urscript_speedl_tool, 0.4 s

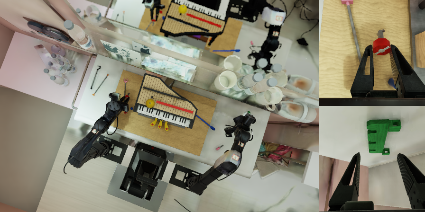R 522 1237 -24, 45 86 23, -47 1 88, 48. L -194 1161 114, 38 66 65, 92 -26 -28, 21. Camera 1296, 0 100 6, 100 0 0

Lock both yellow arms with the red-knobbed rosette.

speedl(in_tool([0.000, 0.000, 0.000, 0.00, 0.00, 0.00]), a=5) # right
rq_move(131) # right
speedl(in_tool([-0.033, 0.098, -0.044, -0.05, -0.06, -0.04]), a=5) # left
rq_move(229) # left
